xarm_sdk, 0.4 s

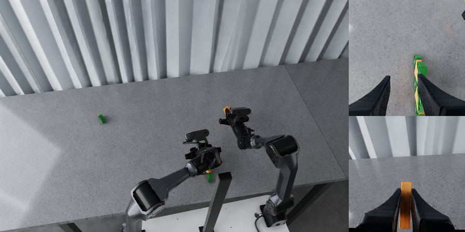R 482 -236 82, 98 3 -21, 0 -99 -14, 13. L 257 -22 147, 60 1 -80, 2 -100 0, 39. Camera -319 202 1206, 59 -12 -80, -21 -98 0
right.set_servo_cartesian([482.4, -235.6, 82.3, -146.5, -75.7, -32.6])
right.set_gripper_position(112)
left.set_servo_cartesian([257.3, -22.0, 146.5, 179.7, -36.5, 1.6])
left.set_gripper_position(334)

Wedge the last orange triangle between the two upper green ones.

right.set_servo_cartesian([459.1, -215.2, 88.7, -145.4, -68.2, -29.3])
right.set_gripper_position(0)
left.set_servo_cartesian([296.9, 24.0, 147.9, 180.0, -38.1, 3.8])
left.set_gripper_position(343)
